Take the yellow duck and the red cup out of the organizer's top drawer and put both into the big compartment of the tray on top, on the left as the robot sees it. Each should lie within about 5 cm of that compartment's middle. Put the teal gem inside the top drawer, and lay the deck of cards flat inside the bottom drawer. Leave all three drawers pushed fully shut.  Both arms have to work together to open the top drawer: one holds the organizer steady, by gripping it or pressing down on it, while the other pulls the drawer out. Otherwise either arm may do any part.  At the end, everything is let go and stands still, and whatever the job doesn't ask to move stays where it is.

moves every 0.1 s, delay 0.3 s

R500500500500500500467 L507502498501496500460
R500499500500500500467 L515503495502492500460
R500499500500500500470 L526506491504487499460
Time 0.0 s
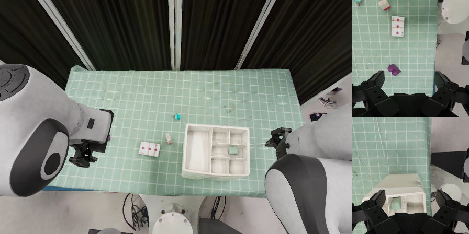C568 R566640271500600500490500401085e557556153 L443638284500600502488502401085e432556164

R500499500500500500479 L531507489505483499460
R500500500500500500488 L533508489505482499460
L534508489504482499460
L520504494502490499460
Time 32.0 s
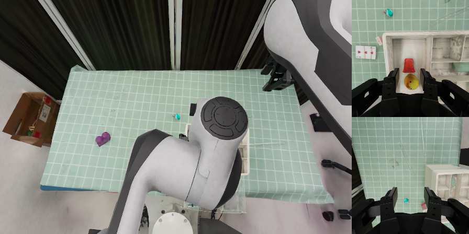C568 R562614323500600500491500400046e560548203 L519647287502599512598501483037e468559175

L496496524499511501500
L497498523499510501500
L496498527500514501500
L495498528500511500500
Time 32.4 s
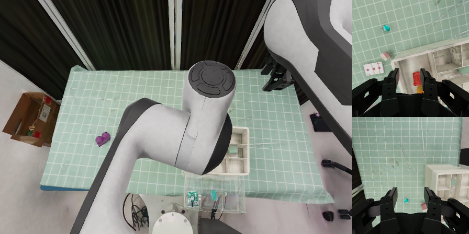C568 R562614323500600500491500400046e560548203 L516644299504600508593499462037e465554187

L493504528499512500500
L495510526499517501500
L496520526499517500500
L491526526499516499500
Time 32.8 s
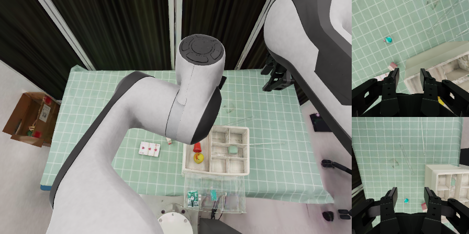C568 R562614323500600500491500400046e560548203 L514644310505600508583500445037e458551203

L495521515500511500500
L498521511500510500500
L494524511501513502500e481511529
L497523509500511500500
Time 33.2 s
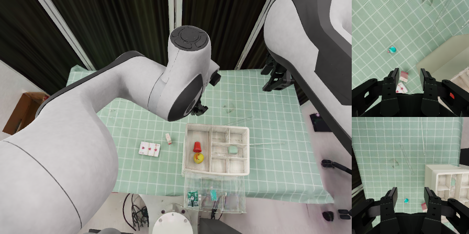C568 R562614323500600500491500400046e560548203 L512652319507600505570498429037e445550221

L493526512500511499500
L491527514501514500500
L497523509500511500500
L497524510500511499500
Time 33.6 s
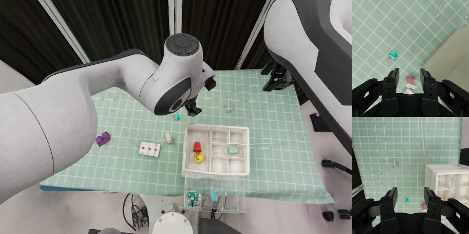C568 R562614323500600500491500400046e560548203 L509662324508600504555499416037e433555237

L493525514501514500500
L495525510500511500500
L495528511499511499500
L494526513501514499500
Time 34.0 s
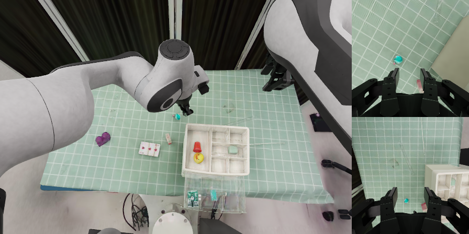C568 R562614323500600500491500400046e560548203 L507672328509600502537499407037e428561247

L496523511500511499500e499513516
L497524508500510499500e500513515
L498519507501511500500
L499520505501510500500
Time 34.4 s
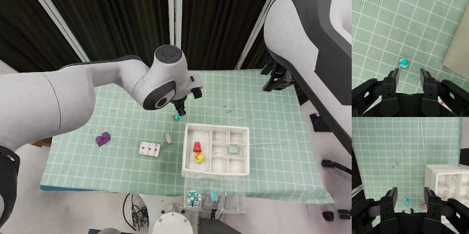C568 R562614323500600500491500400046e560548203 L504684332512599499521497402037e425568255

L497516505500506500500
L498511503500503500500
L501508502501503500500
L501511500
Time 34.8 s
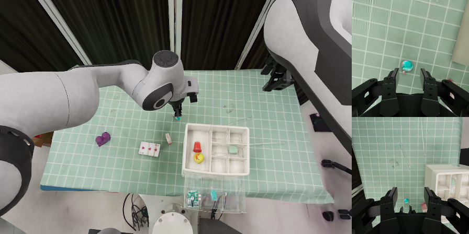C568 R562614323500600500491500400046e560548203 L503692334512599498508497400037e424573260

L500511501500502500500
L499509501
L500507502500502500500
L501508501500502500500
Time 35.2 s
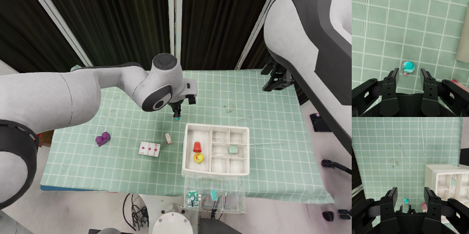C568 R562614323500600500491500400046e560548203 L503695335512599498505498400037e423575262

L501508501500502500500
L500505501
hold
hold
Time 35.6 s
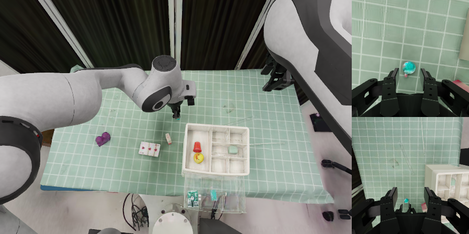C568 R562614323500600500491500400046e560548203 L503698335513599498502497400037e423577264

hold
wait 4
L500501500500496501515
L500501500499492501515
L501502500499487502512
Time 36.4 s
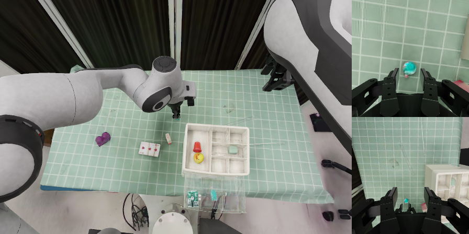C568 R562614323500600500491500400046e560548203 L503698335512599498502498400037e424578264

L501502500499483502500
L501503499499482502500
L501502498498482501500
L500503499498482501500
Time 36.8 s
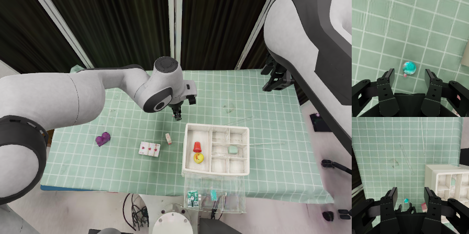C568 R562614323500600500491500400046e560548203 L503699336510600499521497402052e426577264

L500503500499481502500
L501503499499481502500
L502502498499482502500
L500503499499482502500
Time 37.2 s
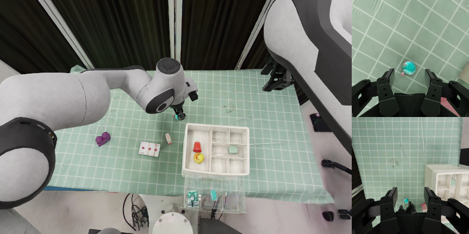C568 R562614323500600500491500400046e560548203 L503700335508600499548495412052e430575263

L499503500499482502500
L501503499499482501500e515496497
L501503499499481501500e515496496
L501503499499481502500
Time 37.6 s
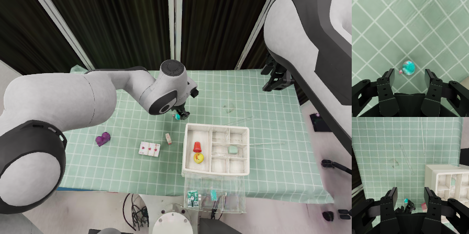C568 R562614323500600500491500400046e560548203 L503701335505600500570496429052e434574262

L501503498499482502500
L499503500500482502500
L499503499500482502500
L501503499500483501500
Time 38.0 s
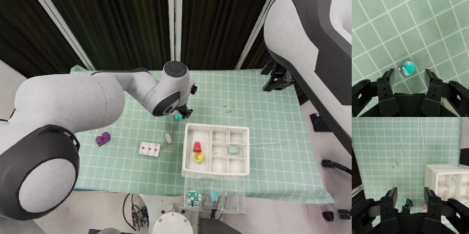C568 R562614323500600500491500400046e560548203 L504703335503600499588497452052e439573261

L501503498500484501500
L499504500500487501500
L500504499500491501500
L501508499499495500500
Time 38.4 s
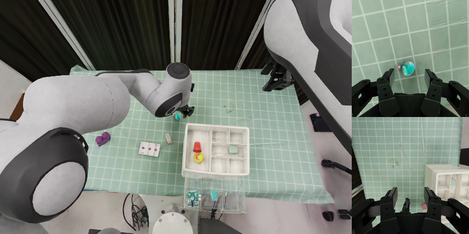C568 R562614323500600500491500400046e560548203 L504704335500600500597500476052e442573261

L501510499
L500511500
L500509501
L501508500
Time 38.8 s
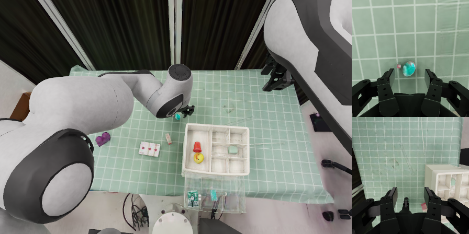C568 R562614323500600500491500400046e560548203 L504705335499600500599501485052e443573261

L501508500
L501509500
L500505500
L500502500
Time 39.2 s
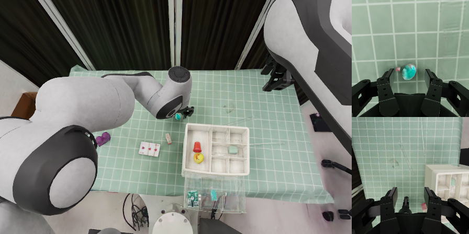C568 R562614323500600500491500400046e560548203 L504709335499600500599500485052e443575263

hold
hold
L500501499500500500460
L500500499500500500460
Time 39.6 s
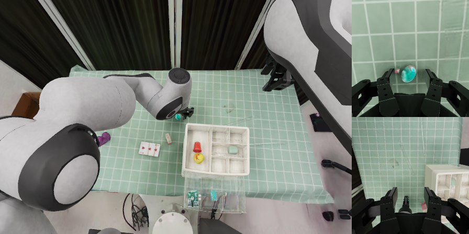C568 R562614323500600500491500400046e560548203 L504710335500600500599500485052e444576264

L500500499500500500460
L500500500500500500461
L500500500500500500471
L500501499500500500481
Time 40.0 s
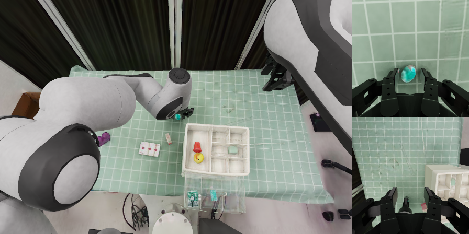C568 R562614323500600500491500400046e560548203 L504710335499600500599500485029e444576264

L500501499500500500481
L500501499500500500481
L500489500
L500477500
